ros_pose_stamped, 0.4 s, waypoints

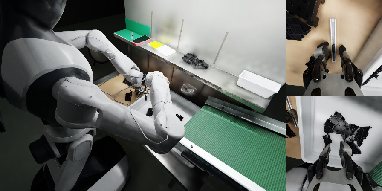R 445 -203 133, 30 10 -95, 31 -95 0, 29. L 492 33 17, 30 9 -95, 30 -95 1, 31. Camera -38 -570 803, 48 51 -71, 73 -68 0
right_pose: {position: {x: 0.4454, y: -0.2029, z: 0.1332}, orientation: {x: -0.975, y: -0.154, z: -0.158, w: 0.025}}
right_gripper: {position: 0.0287}
left_pose: {position: {x: 0.4916, y: 0.0331, z: 0.0165}, orientation: {x: -0.976, y: -0.150, z: -0.156, w: 0.021}}
left_gripper: {position: 0.0309}

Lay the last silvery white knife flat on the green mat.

right_pose: {position: {x: 0.4455, y: -0.2028, z: 0.1333}, orientation: {x: -0.975, y: -0.154, z: -0.158, w: 0.025}}
right_gripper: {position: 0.0298}
left_pose: {position: {x: 0.4911, y: 0.0336, z: 0.0125}, orientation: {x: -0.976, y: -0.147, z: -0.156, w: 0.021}}
left_gripper: {position: 0.0000}
